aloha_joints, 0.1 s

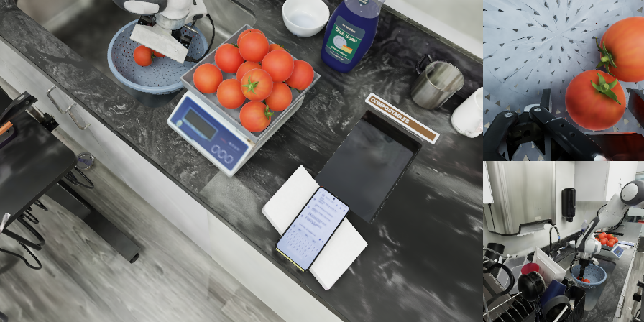R joints -27 59 9 -100 22 149 -64, 571 -127 -115, 0 35 -94, -37 87 32, 79. Camera 135 -717 672, 35 22 -91, 63 -78 6
[-0.466, 1.026, 0.161, -1.748, 0.376, 2.598, -1.118, 0.89]

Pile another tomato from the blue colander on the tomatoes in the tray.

[-0.466, 1.026, 0.161, -1.748, 0.376, 2.598, -1.121, 0.85]
